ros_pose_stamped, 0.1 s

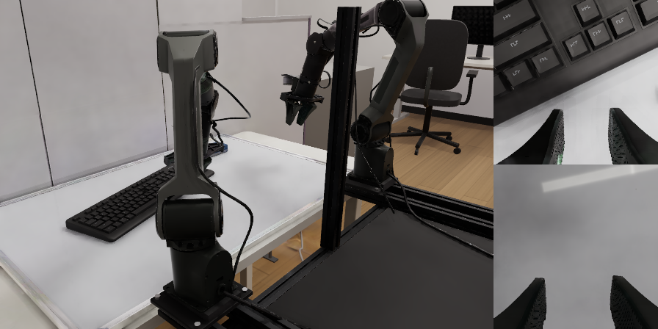R 242 -317 160, 25 13 -96, -17 -97 -18, 39. L 329 17 63, 28 -5 -96, -18 -98 0, 26. Camera -427 667 480, 61 -70 -36, -75 -66 0
right_pose: {position: {x: 0.2419, y: -0.3175, z: 0.1598}, orientation: {x: -0.985, y: 0.096, z: -0.118, w: 0.079}}
right_gripper: {position: 0.0393}
left_pose: {position: {x: 0.3286, y: 0.0168, z: 0.0634}, orientation: {x: 0.986, y: -0.089, z: 0.142, w: 0.013}}
left_gripper: {position: 0.0262}

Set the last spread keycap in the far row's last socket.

right_pose: {position: {x: 0.2420, y: -0.3174, z: 0.1599}, orientation: {x: -0.985, y: 0.096, z: -0.119, w: 0.079}}
right_gripper: {position: 0.0403}
left_pose: {position: {x: 0.3153, y: -0.0180, z: 0.0696}, orientation: {x: 0.972, y: -0.134, z: 0.193, w: 0.028}}
left_gripper: {position: 0.0270}
